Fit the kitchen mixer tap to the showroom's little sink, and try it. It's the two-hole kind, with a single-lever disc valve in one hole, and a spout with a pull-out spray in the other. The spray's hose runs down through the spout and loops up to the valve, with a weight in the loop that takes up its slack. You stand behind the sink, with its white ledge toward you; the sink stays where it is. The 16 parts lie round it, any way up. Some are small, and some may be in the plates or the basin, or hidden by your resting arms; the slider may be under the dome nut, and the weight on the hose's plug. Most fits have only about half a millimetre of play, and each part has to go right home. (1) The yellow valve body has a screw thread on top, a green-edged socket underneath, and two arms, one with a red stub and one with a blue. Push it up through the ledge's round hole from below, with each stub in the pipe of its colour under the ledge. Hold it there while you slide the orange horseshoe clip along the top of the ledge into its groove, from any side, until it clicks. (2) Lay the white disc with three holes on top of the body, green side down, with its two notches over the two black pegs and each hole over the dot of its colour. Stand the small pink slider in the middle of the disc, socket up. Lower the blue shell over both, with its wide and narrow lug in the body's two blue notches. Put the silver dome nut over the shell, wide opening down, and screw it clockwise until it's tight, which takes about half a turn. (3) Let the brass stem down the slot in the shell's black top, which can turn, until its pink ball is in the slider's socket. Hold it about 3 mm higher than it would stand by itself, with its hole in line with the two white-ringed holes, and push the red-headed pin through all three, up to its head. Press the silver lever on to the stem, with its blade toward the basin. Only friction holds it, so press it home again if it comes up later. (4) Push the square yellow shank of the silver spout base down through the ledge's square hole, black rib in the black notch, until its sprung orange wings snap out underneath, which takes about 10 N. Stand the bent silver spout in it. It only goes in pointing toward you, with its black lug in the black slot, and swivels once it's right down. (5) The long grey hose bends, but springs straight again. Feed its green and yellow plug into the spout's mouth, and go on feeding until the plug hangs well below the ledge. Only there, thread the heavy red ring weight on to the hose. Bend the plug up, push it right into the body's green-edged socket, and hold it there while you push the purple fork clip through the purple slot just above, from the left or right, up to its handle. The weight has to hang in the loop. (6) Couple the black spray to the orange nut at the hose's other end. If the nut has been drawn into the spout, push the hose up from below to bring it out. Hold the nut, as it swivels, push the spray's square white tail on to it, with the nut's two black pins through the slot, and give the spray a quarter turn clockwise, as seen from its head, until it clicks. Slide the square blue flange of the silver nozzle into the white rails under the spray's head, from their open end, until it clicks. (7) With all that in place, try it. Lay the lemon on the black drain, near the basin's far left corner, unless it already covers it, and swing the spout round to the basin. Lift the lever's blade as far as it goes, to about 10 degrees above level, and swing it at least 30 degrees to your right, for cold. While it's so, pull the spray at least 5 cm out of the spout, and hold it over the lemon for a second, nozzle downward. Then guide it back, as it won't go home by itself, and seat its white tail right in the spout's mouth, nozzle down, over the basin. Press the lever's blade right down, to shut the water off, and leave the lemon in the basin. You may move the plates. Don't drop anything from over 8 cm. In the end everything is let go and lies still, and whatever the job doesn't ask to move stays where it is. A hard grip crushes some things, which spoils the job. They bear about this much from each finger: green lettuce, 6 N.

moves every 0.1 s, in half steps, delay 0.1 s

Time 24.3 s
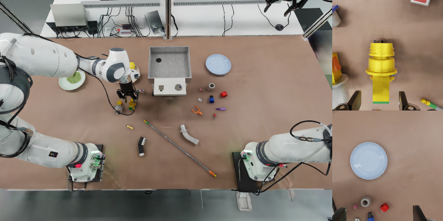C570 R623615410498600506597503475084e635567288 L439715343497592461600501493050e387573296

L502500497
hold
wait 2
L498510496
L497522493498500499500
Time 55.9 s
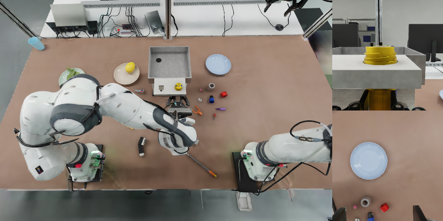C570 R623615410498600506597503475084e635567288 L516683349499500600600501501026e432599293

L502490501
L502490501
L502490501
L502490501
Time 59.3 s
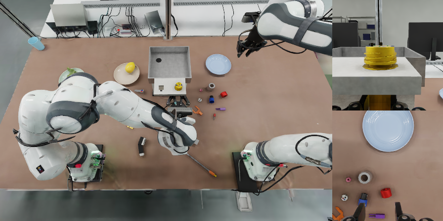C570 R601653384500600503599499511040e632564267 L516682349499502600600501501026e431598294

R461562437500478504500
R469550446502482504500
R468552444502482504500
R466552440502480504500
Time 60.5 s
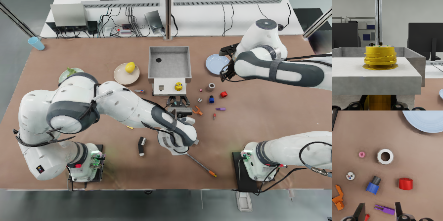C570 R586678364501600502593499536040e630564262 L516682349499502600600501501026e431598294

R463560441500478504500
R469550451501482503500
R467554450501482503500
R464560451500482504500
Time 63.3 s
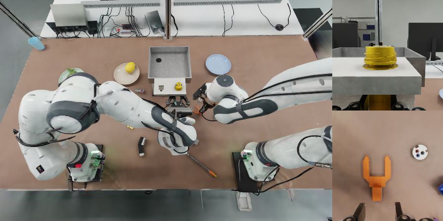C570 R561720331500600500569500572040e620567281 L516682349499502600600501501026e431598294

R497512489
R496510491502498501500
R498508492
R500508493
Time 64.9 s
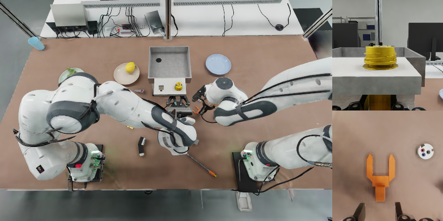C570 R560721329500600500568500573040e619568282 L516682349499502600600501501026e431598294

R500514500
R498526499499504497500
R498538499
R497544501
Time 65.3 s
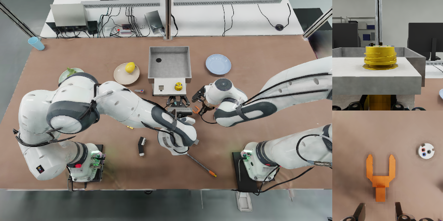C570 R560722329500600501568499573040e619568282 L516682349499502600600501501026e431598294

R495536504
R493532508497504501500
R491524511
R490518513
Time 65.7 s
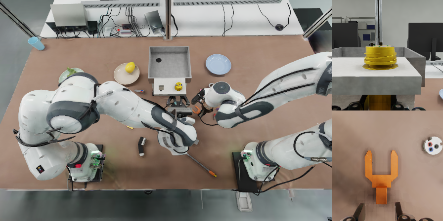C570 R560728328501600500570499572040e617570289 L516682349499502600600501501026e431598294

R490516513
R492516514
R493514512500502500500
R495514513
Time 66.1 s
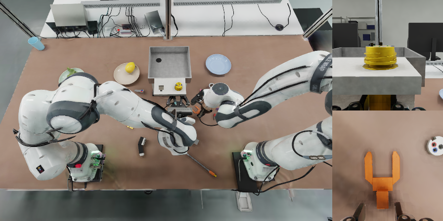C570 R560731327501600500570500571040e615572292 L516682349499502600600501501026e431598294

R495512513
R495510513499502497500
R495508513
R495506513
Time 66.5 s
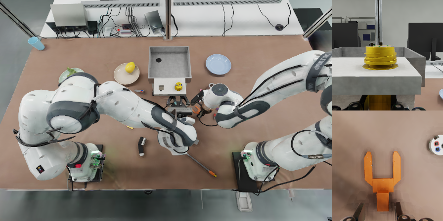C570 R559732327501600500571500571040e615573293 L516682349499502600600501501026e431598294

R496504514
R498502515
R500500516
R501500514
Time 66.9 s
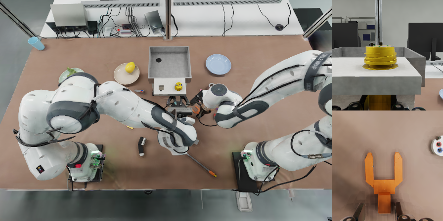C570 R559733327501600500571500571040e614573294 L516682349499502600600501501026e431598294

R501500514
R501500514
R501500514
R501500514
R500502512
R500502507
hold
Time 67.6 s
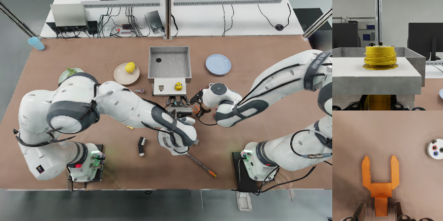C570 R559733329501600500571499570040e614573294 L516682349499502600600501501026e431598294

hold
hold
hold
hold
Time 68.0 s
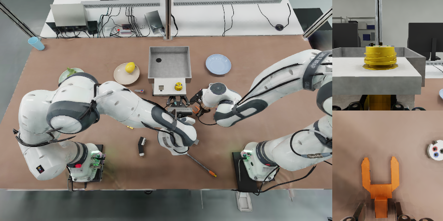C570 R559733329501600500571499570040e614573295 L516682349499502600600501501026e431598294

hold
hold
hold
hold
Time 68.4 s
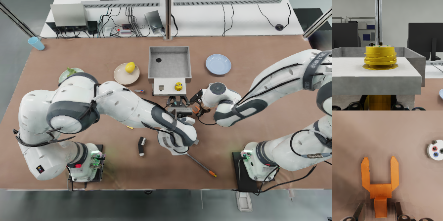C570 R559733329502600500571499570040e614573295 L516682349499502600600501501026e431598294

hold
hold
hold
hold
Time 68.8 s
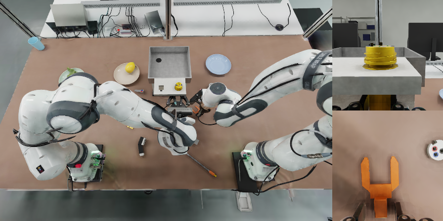C570 R559733329502600500571499570040e614573295 L516682349499502600600501501026e431598294

hold
hold
hold
hold
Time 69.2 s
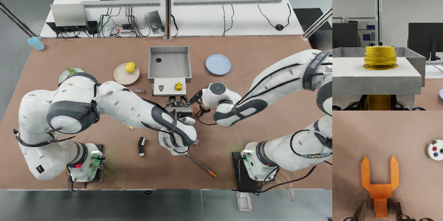C570 R559733329502600500571499570040e614573295 L516682349499502600600501501026e431598294

hold
R500500500500500500460
R500500500500500500460
R500500500500500500461
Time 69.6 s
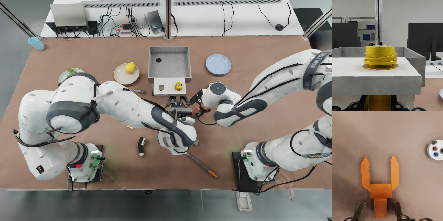C570 R559733329502600500571499570032e614573295 L516682349499502600600501501026e431598294

R500500500500500500476
R500500500500500500484
R500500500500500500484
R500500500500500500484
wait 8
R500478500
R502456501
R505410503500494500490
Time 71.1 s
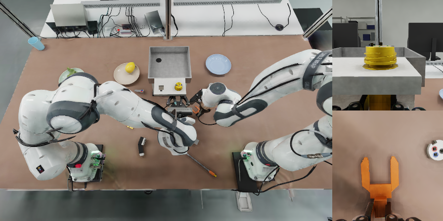C570 R559733329502600499571499570015e614573293 L516682349499502600600501501026e431598294

R512366507501490503490
R520334514503480502490
R528320519506472501490
R524320522506464501490
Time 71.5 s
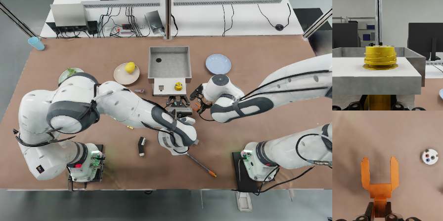C570 R557721330501600497567502574015e618568284 L516682349499502600600501501026e431598294

R513326522506460501490
R495334525502458504490
R477342526500456504490
R457352528496452507490
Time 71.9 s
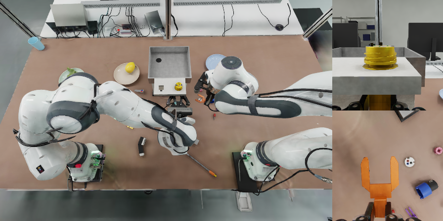C570 R560691336504600501548497588015e627564260 L516682349499502600600501501026e431598294

R442360531494450506490
R432380532494452506490
R428398531494456506490
R430428531495462504490
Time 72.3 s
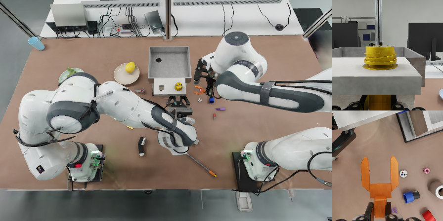C570 R553670341502600502525498597015e630564256 L516682349499502600600501501026e431598294

R433452530493466503490
R441478528495472501490
R448494525494478499490
R461502519496484500490
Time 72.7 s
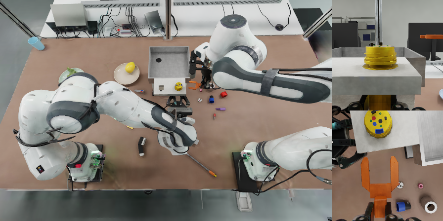C570 R545661344500600501510499600015e628564261 L516682349499502600600501501026e431598294

R468508514496486500490
R472510511497488501490
R479508508497490501490
R483510506497492501490
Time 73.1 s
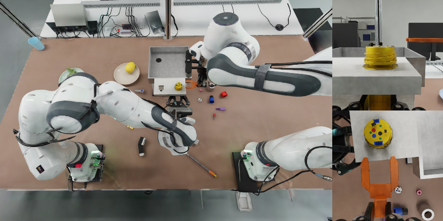C570 R542662346501600500505500600015e626564265 L516682349499502600600501501026e431598294

R483512506500494500490
R483514506500494500490
R483514506
R480512507
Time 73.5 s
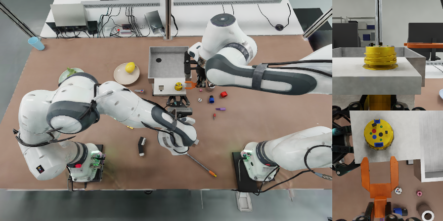C570 R541663346502600499503501600015e625564267 L516682349499502600600501501026e431598294

R481510508
R481508508
R481506508
R481504508
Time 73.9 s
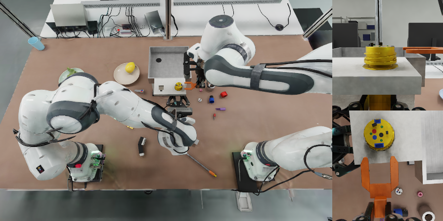C570 R541665346502600499502501600015e625565268 L516682349499502600600501501026e431598294

R481504508
R481504508
R484504507
R484504507
R484504507
R484502507
R484502507
R487502506
R488502504
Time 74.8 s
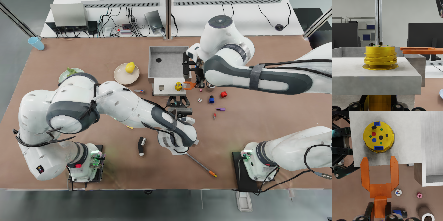C570 R540665346501600499502501600015e625565269 L516682349499502600600501501026e431598294

R490502505
R492502505
R495502504
R495502504
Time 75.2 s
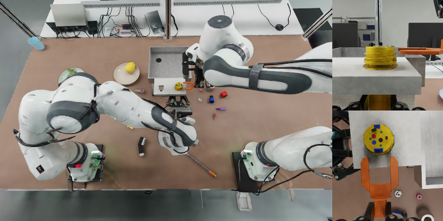C570 R539665346501600499501501600015e624565269 L516682349499502600600501501026e431598294

R495502504
R496500502
R496500502
hold
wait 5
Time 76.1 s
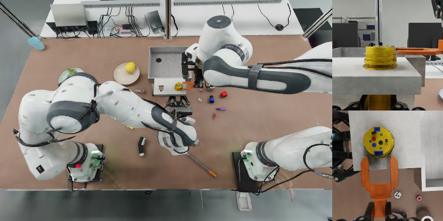C570 R538665346501600499501501600015e624565269 L516682349499502600600501501026e431598294

hold
hold
hold
hold
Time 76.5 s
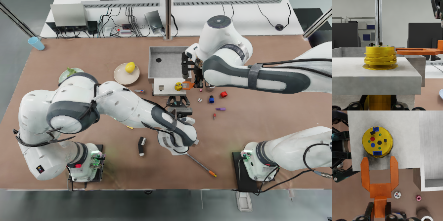C570 R538665347501600499501501600015e624565270 L516682349499502600600501501026e431598294

hold
R501502498501498498490
R501502498505498496490
hold
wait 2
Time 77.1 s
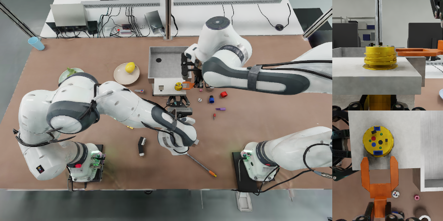C570 R538665347502600501499499600015e624565269 L516682349499502600600501501026e431598294

hold
hold
R501506498
R501508498
R501508498
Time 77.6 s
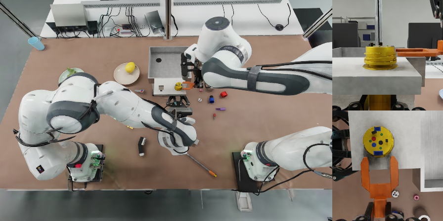C570 R538665347502600501499499600015e624565269 L516682349499502600600501501026e431598294

R502506497
R502506497
R502504497
R502504497
R502504497
R502504497
R502504497
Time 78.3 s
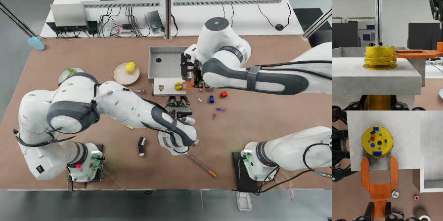C570 R538666347502600501500499600015e624565270 L516682349499502600600501501026e431598294

R502502497
R502502497
hold
hold
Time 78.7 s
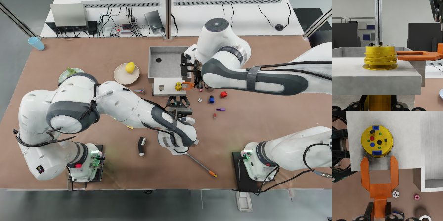C570 R538666347502600501500499600015e624565270 L516682349499502600600501501026e431598294

hold
hold
R499500497
R499504497
R499502497
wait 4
R501502498
R501506498
R501504498
hold
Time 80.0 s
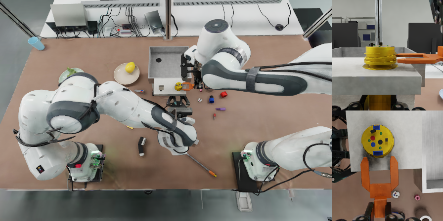C570 R538667347502600502500498600015e624565270 L516682349499502600600501501026e431598294

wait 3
R500502500
R500506500
R500506500
R500504500
hold
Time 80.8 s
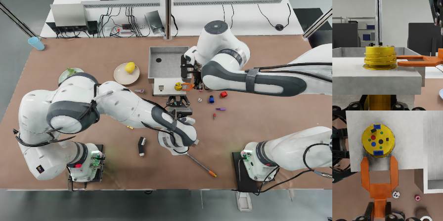C570 R538668346502600502500498600015e624565270 L516682349499502600600501501026e431598294

hold
hold
R499502502
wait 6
R499504502
R499506502
R499506502
hold
hold
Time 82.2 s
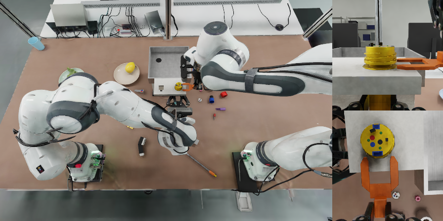C570 R538669347502600502500498600015e623565270 L516682349499502600600501501026e431598294

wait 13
R498500499
R496500500
R494500499
R491500499
R488500500
R488500500
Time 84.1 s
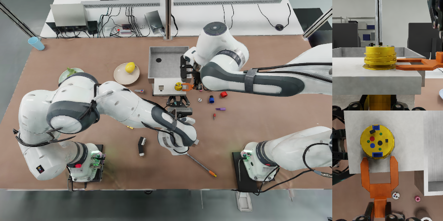C570 R538669347502600502500498600015e623565270 L516682349499502600600501501026e431598294

R486500501
R484500500
R484500500
R481500500
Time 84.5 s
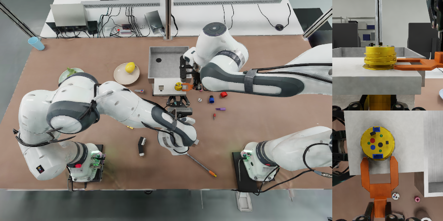C570 R537669347502600503500497600015e623565271 L516682349499502600600501501026e431598294

R481500500
R480500502
R478500501
R478500501
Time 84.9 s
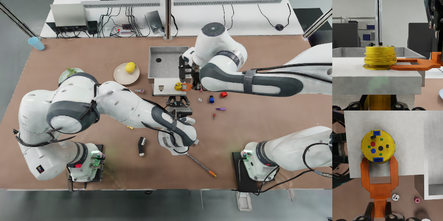C570 R536669347502600503500497600015e623565271 L516682349499502600600501501026e431598294

R477498500
R475498499
R473498498
R471498499
